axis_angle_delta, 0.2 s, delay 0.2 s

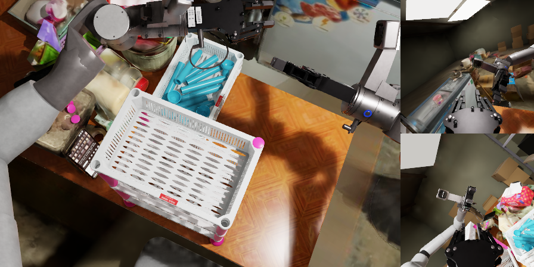R 543 38 423, -7 99 15, 55 16 -82, 29. L 597 92 467, 47 -88 3, -83 -45 -33, 25. Camera 172 17 1018, 30 14 -94, 43 -90 0

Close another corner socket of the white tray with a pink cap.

right position: 3.2 0.7 1.0; rotation: 0.64 0.75 -0.19 18.4; gripper: 2.9
left position: 0.0 0.0 0.0; gripper: 2.7
